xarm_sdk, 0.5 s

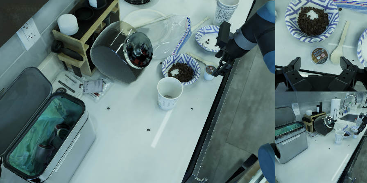R 441 -33 77, 26 16 -95, 53 -85 0, 85. Camera 194 566 834, 40 -34 -85, -65 -76 0
arm.set_servo_cartesian([441.2, -33.0, 77.2, 180.0, -18.0, 32.0])
arm.set_gripper_position(845)

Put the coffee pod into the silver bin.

arm.set_servo_cartesian([448.6, -26.8, 47.7, 180.1, -17.9, 32.0])
arm.set_gripper_position(850)
